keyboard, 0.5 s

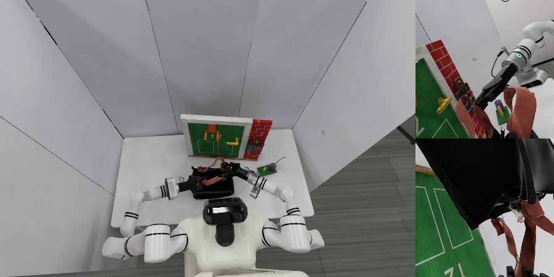R 73 1109 456, -84 12 52, -53 -31 -79, 14. L -49 1104 367, 90 30 33, 19 41 -89, 14. Camera 1371, -2 87 49, 100 2 0

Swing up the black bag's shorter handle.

R> a1 f2 s9 i4 q2 x1 L> x14
